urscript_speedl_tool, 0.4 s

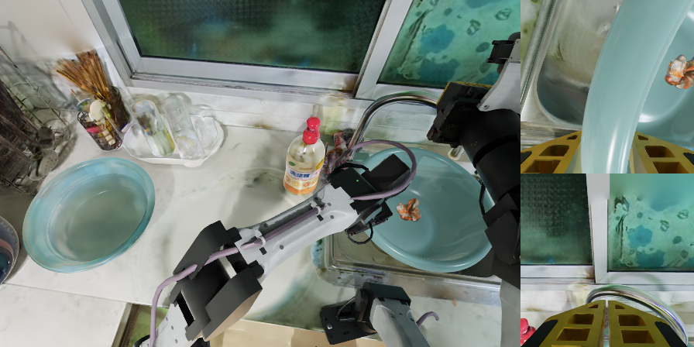R 272 255 299, 14 18 97, 99 0 -14, 0. L 239 594 257, 39 89 22, 85 -44 28, 25. Camera 713, 0 84 54, 100 0 0

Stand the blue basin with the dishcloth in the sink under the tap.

speedl(in_tool([0.000, 0.000, 0.000, 0.00, 0.00, 0.00]), a=5) # right
rq_move(255) # right
speedl(in_tool([0.002, 0.012, 0.077, 0.00, -0.02, 0.03]), a=5) # left
rq_move(255) # left
